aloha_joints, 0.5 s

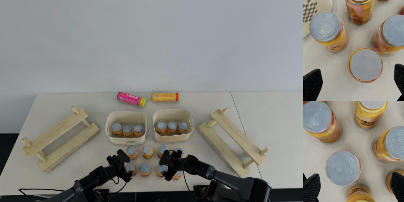R joints 55 68 -33 4 34 -8, 144 -87 132, 22 37 -90, 86 -51 0, 91. L joints -53 54 -23 7 33 -6, 144 140 139, 35 -35 -87, -71 -70 0, 87. Camera -84 21 1085, 57 -3 -82, -4 -100 1
[-0.922, 0.943, -0.403, 0.122, 0.584, -0.112, 0.83, 0.957, 1.190, -0.577, 0.064, 0.594, -0.147, 0.86]

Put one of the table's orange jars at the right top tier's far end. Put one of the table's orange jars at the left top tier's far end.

[-0.975, 1.007, -0.436, 0.126, 0.605, -0.141, 0.82, 1.016, 1.255, -0.617, 0.060, 0.625, -0.156, 0.81]
